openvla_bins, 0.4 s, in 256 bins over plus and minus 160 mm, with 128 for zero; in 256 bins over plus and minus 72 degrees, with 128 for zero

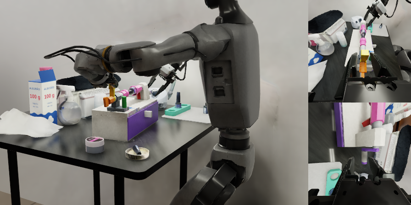R -5 -45 1341, -62 78 7, -77 -62 16, 35. L -128 -53 1073, 26 27 93, 96 7 -29, 29. Camera 340, 1 -98 -21

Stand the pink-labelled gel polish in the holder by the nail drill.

130 95 103 120 130 121 111 128 128 128 128 128 128 93
